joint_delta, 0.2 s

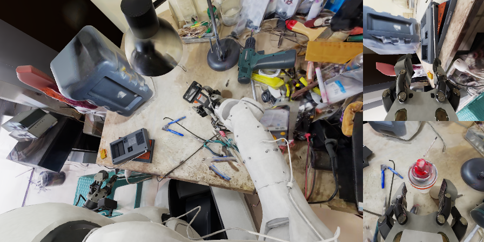R joints -106 -46 95 -96 -59 -34 11, 391 -323 90, 70 51 -51, 59 -81 0, 84. L joints 76 -25 1 -111 146 41 -34, 220 166 104, 78 -54 -30, -36 -1 -93, 49. Camera 92 -425 723, 34 29 -90, -26 -89 -38

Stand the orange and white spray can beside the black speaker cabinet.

R528491479516491504502501 L500500500500500500500501
